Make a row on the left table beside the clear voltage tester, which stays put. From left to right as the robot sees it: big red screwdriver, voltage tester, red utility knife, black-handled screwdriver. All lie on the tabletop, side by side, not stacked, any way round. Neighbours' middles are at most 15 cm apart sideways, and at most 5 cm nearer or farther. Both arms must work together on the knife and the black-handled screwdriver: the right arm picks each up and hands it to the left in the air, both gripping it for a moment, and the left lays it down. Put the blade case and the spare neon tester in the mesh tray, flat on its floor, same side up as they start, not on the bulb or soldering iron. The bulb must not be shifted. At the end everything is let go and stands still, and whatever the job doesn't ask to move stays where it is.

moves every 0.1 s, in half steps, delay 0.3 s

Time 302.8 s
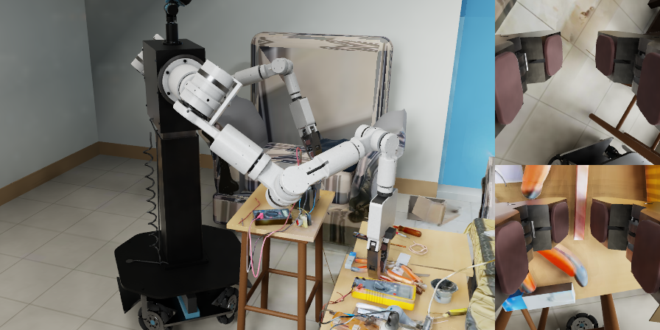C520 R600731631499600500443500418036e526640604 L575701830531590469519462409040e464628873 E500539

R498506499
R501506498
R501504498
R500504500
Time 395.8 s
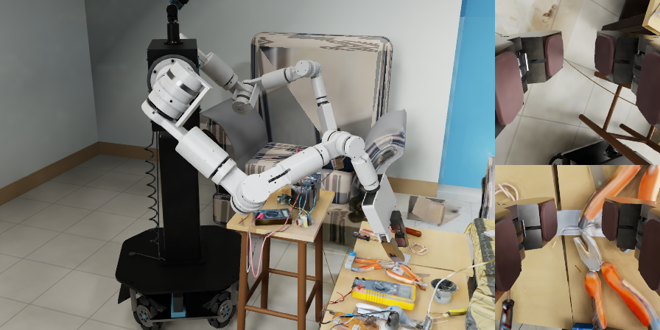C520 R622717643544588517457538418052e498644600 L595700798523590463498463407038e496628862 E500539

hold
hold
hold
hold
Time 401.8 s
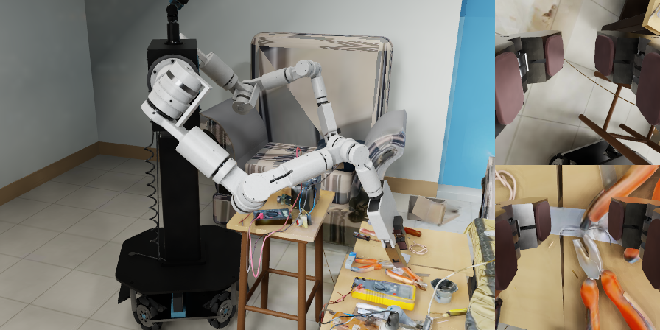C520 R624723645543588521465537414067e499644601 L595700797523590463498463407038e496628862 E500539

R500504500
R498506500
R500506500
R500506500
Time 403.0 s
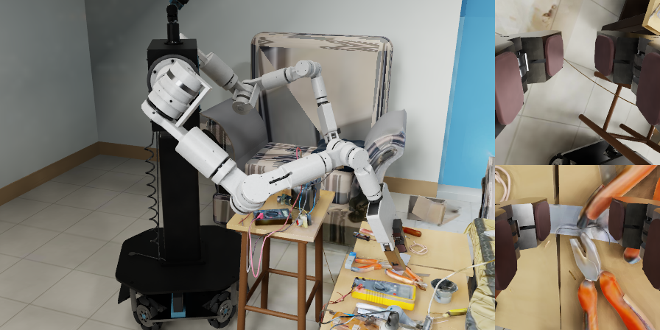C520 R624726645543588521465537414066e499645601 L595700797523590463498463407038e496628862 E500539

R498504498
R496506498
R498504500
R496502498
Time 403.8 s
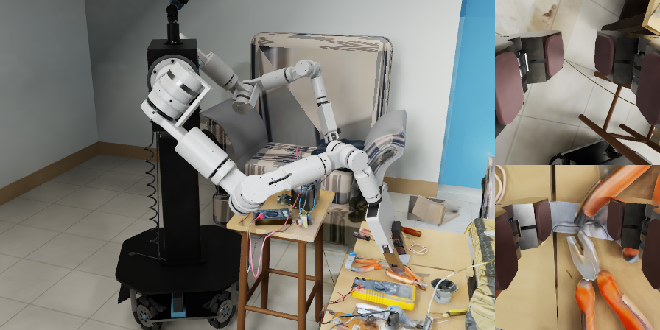C520 R623727645543588521465537414065e498645601 L595700797523590463498463407038e496628862 E500539

R496500496
R496500498
R496500498
R496502496
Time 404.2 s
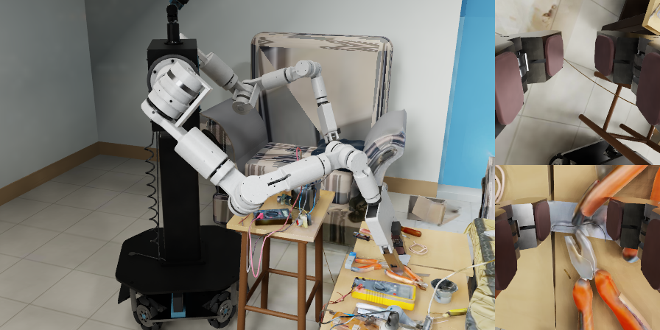C520 R623727644543588521465537414066e497646600 L595700797523590463498463407038e496628862 E500539

R496502496
R496502496
R494502495
R494500495
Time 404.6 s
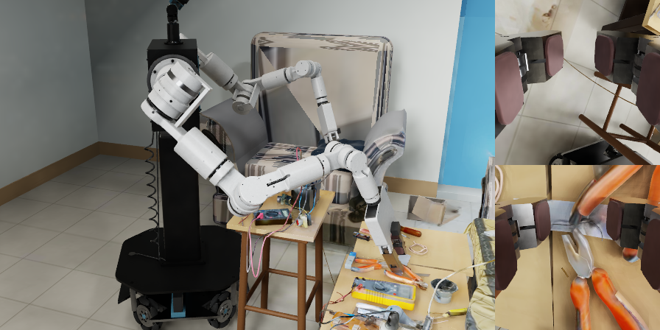C520 R622727644543588521465537414066e497646600 L595700797523590463498463407038e496628862 E500539

R496502496
R496502496
R496502496
R496502496
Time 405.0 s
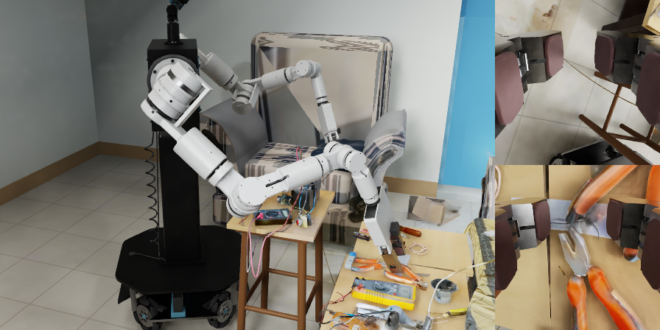C520 R621727643543588521465537414066e496646599 L595700797523590463498463407038e496628862 E500539

R496500496
R496502496
R496502496
R496502498
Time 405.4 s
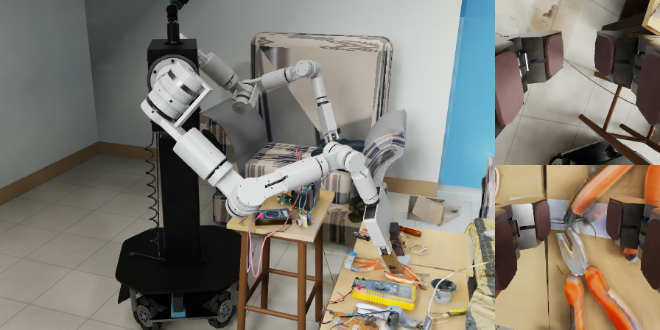C520 R621727642543588521465537414066e495646598 L595700797523590463498463407038e496628862 E500539

R496502498
R496502496
R496500496
R496500496
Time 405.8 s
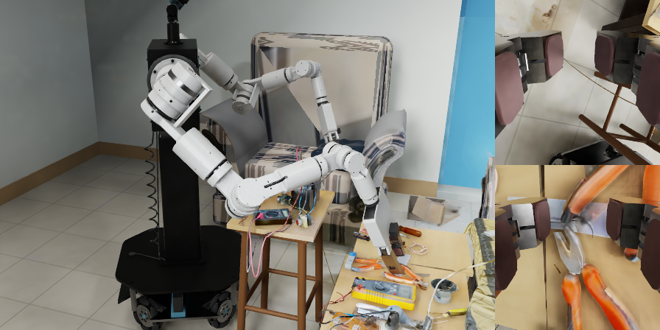C520 R620727642543588521466537414066e495646598 L595700797523590463498463407038e496628862 E500539

R496502496
R494502495
R496502496
R496502496
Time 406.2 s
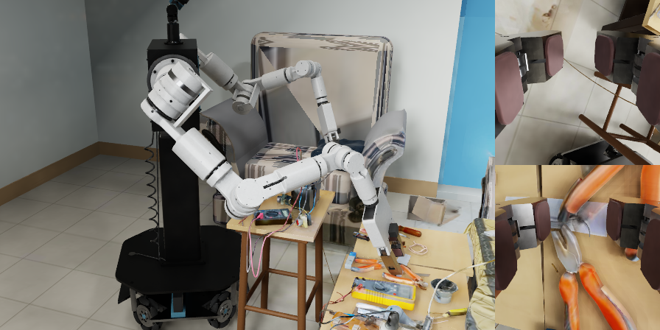C520 R620727641543588521465537414066e494647597 L595700797523590463498463407038e496628862 E500539

R496502496
R496502496
R496502496
R496500496
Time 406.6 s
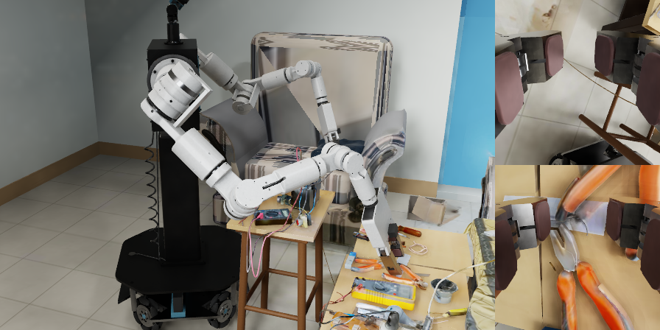C520 R619727640543588521466537414066e494647596 L595700797523590463498463407038e496628862 E500539

R497500494
R498502496
R496502496
R496502496
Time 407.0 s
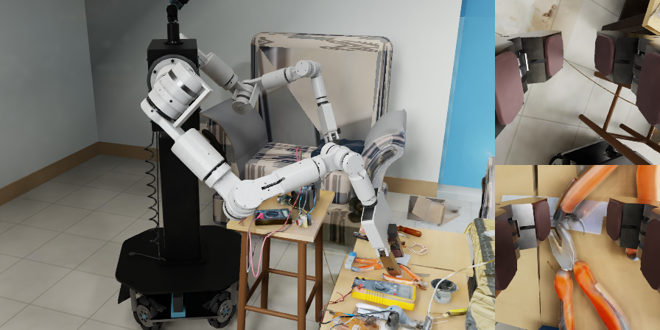C520 R619727639543588521466537414066e493647596 L595700797523590463498463407038e496628862 E500539

R497502494
R496502496
R496500496
R496500496
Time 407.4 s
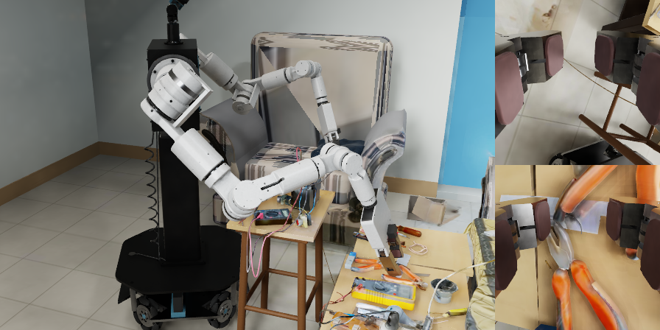C520 R618727639543588521466537414066e493647595 L595700797523590463498463407038e496628862 E500539

R498502496
R498500498
R498496498
hold
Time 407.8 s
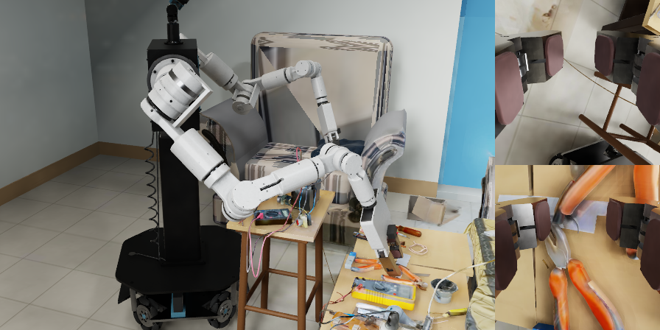C520 R618727638543588521466537414066e492647594 L595700797523590463498463407038e496628862 E500539

R500498500
R502498502
R502498502
R502496502
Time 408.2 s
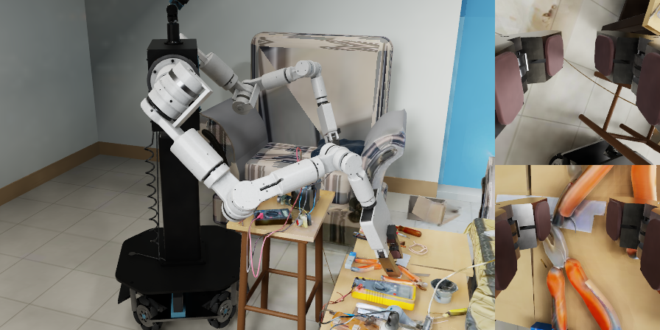C520 R617727637543588521465537414066e492647594 L595700797523590463498463407038e496628862 E500539

R502496502
R502496502
R502496502
R502496502
R502498502
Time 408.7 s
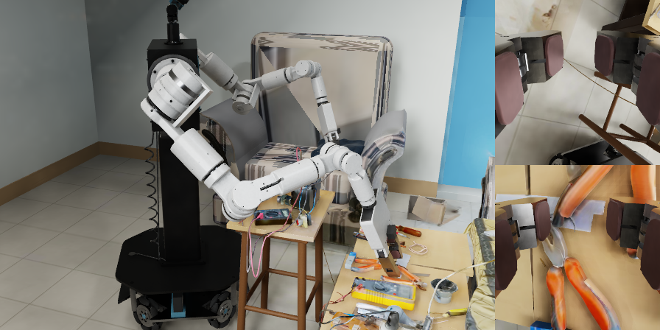C520 R617726637543588520465537414066e492647594 L595700797523590463498463407038e496628862 E500539

R502498502
R502496502
R502496502
R502496502
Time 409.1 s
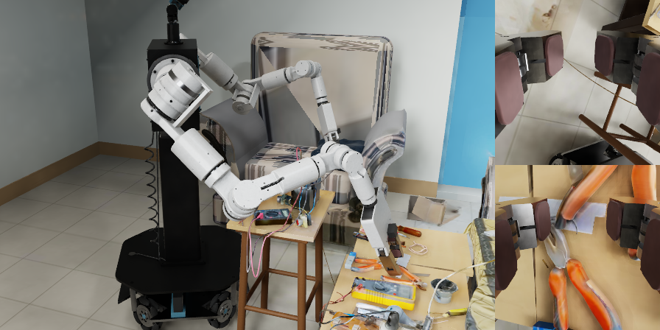C520 R618725637543588520465537414066e493646594 L595700797523590463498463407038e496628862 E500539

hold
R500496500
R500496500
R502496502
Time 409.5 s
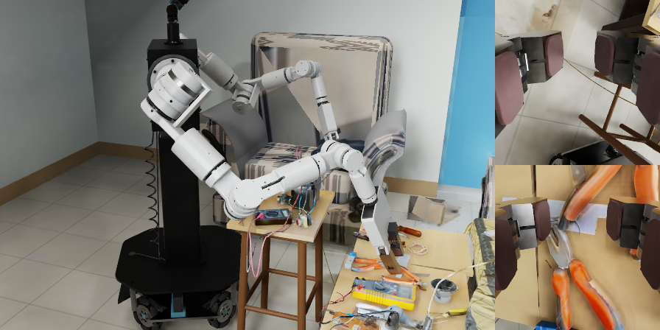C520 R618724637543588520465537414066e493646595 L595700797523590463498463407038e496628862 E500539

R502496502
R502496502
R502496502
R502496502
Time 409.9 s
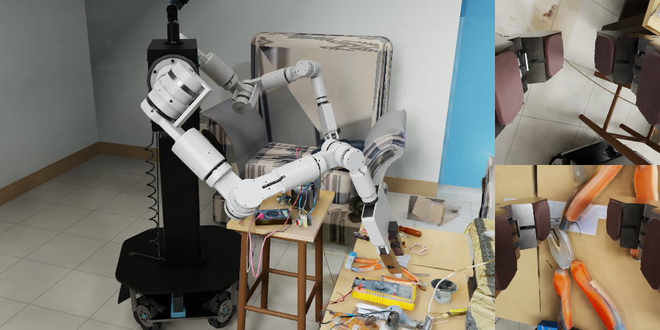C520 R618724637543588520465537414066e494646595 L595700797523590463498463407038e496628862 E500539

R502496502
R502496500
R502496500
hold
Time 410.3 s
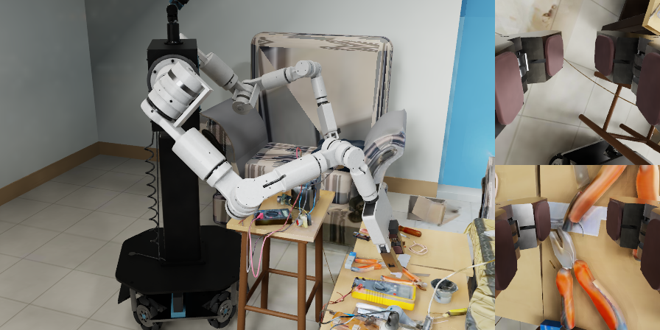C520 R619722638543588520465537414066e494645595 L595700797523590463498463407038e496628862 E500539

R502498500
R502498502
R502496502
R500496502
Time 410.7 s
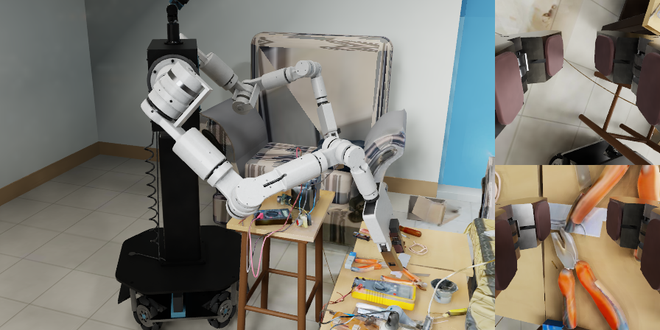C520 R619722638543588520465537414066e495645595 L595700797523590463498463407038e496628862 E500539

R502496502
R502498500
R502496500
R500496502
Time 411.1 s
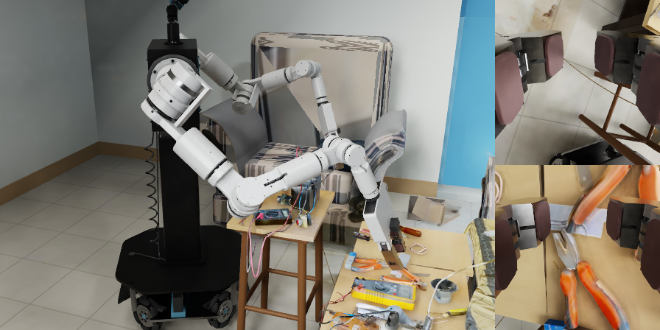C520 R620721638543588520465537414066e495645595 L595700797523590463498463407038e496628862 E500539

R502496502
R502496502
R502496502
R502496502
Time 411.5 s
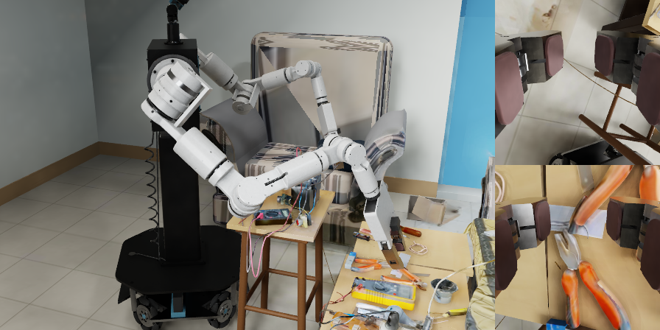C520 R620720638543588520465537414066e496644595 L595700797523590463498463407038e496628862 E500539

R502496502
R502496500
hold
R500498502
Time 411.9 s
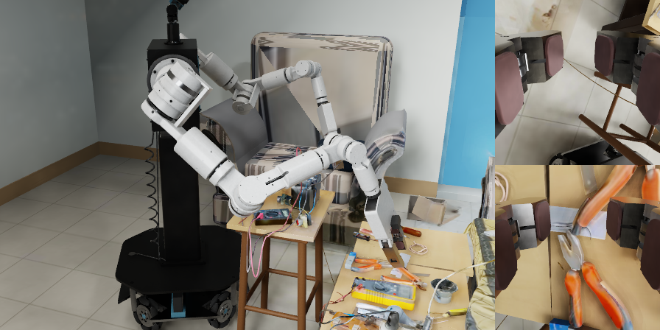C520 R620719639543588520465537414066e497644595 L595700797523590463498463407038e496628862 E500539

R500498502
R502496500
R502496502
R502496502
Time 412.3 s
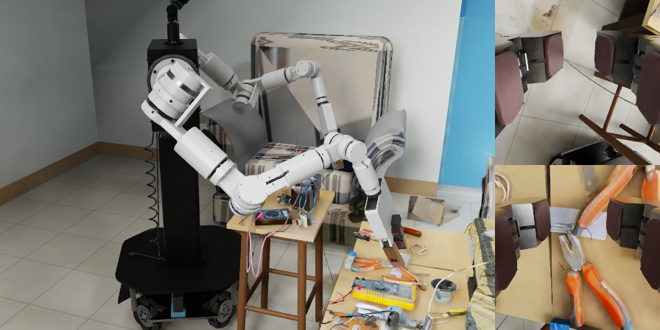C520 R621718639543588520465537414066e497643596 L595700797523590463498463407038e496628862 E500539

R502496502
R502496502
R502496502
R502496500
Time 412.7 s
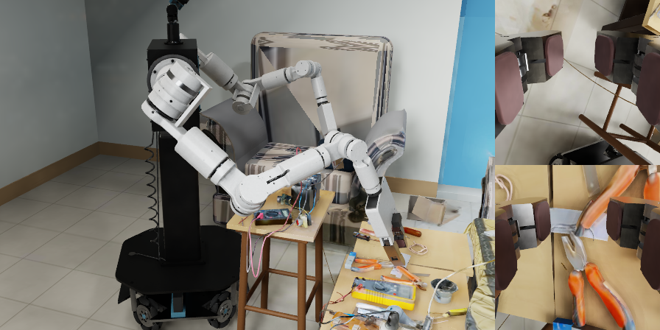C520 R621717639543588520465537414066e498643596 L595700797523590463498463407038e496628862 E500539

R502496500
R502496502
R502496502
R502496502
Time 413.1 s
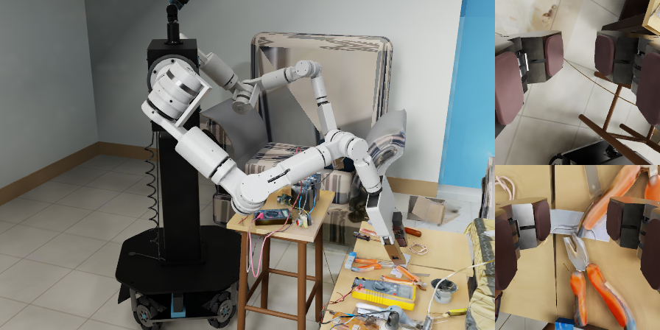C520 R621716639543588520465537414066e498642596 L595700797523590463498463407038e496628862 E500539

hold
hold
hold
hold
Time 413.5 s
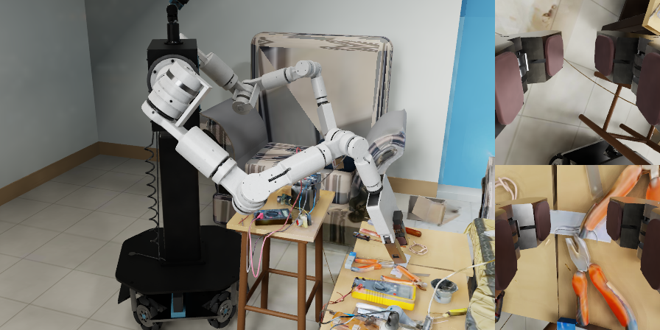C520 R622715640543588520465537414066e499642596 L595700797523590463498463407038e496628862 E500539

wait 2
R512502499498498498500
R522504500496496496500
R526506502494494495500
R520504502496496496500
R520504502496496496500
R524506500494494495500
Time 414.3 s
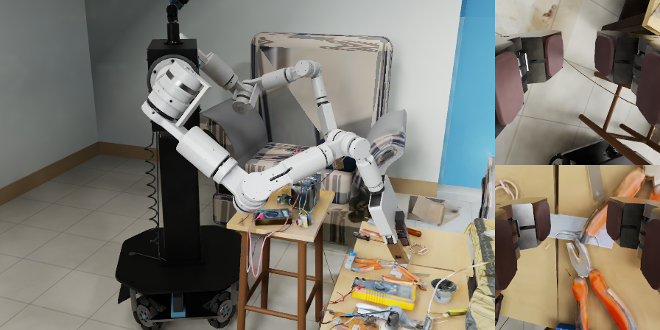C520 R625717640544588520468536412066e500642597 L595700797523590463498463407038e496628862 E500539

R526506502494494495500
R528506503496494496500
R518504502
R518504502496498498500
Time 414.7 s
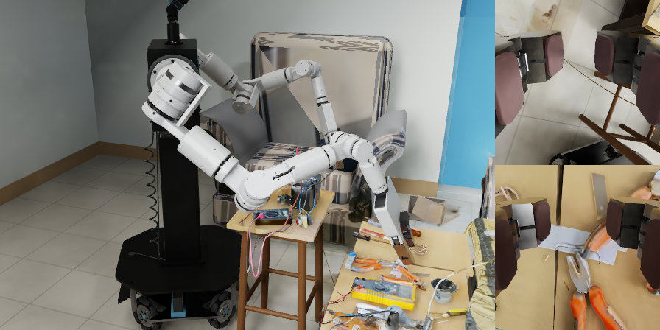C520 R630717640546587519473534410066e501641599 L595700797523590463498463407038e496628862 E500539

R526506502494496495500
R528508503494494495500
R526508500494494495500
R516504501
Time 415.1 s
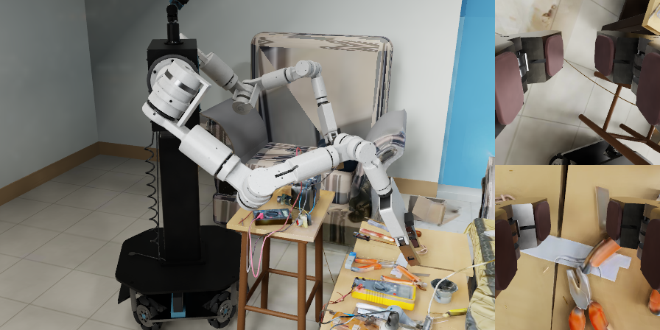C520 R635718641548586518476532408066e503640601 L595700797523590463498463407038e496628862 E500539

R512510501498498498500
R516518500498496496500
R510522501
R504524500
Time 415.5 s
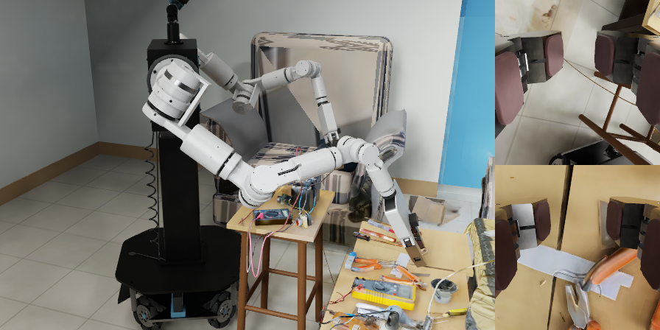C520 R639720641550585517480530407066e505639603 L595700797523590463498463407038e496628862 E500539

R504522500
R502524498
R500518500
R500514500e499508512
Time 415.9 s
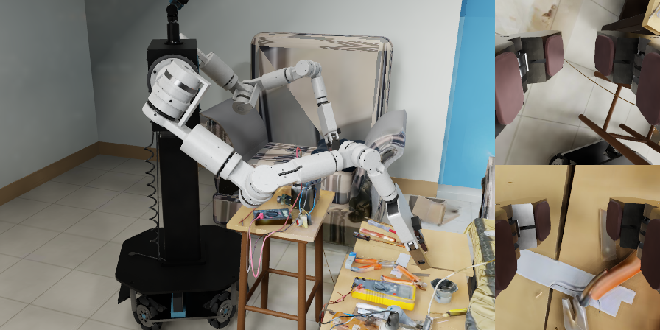C520 R642723641551584517482530406066e505639605 L595700797523590463498463407038e496628862 E500539

R500510500e499506512
R498510500
R495506493
R491502489
